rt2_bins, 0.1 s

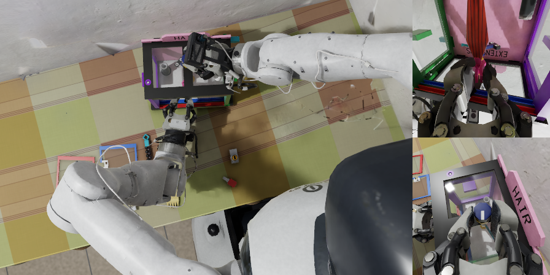R 494 156 229, 36 79 -50, 91 -42 -1, 25. L 431 187 133, 90 -42 -12, 42 91 1, 11. Camera 209 171 1185, 8 -1 -100, -25 -97 -1

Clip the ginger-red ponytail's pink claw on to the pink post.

0 128 128 128 128 128 128 255 128 128 128 128 128 128 255
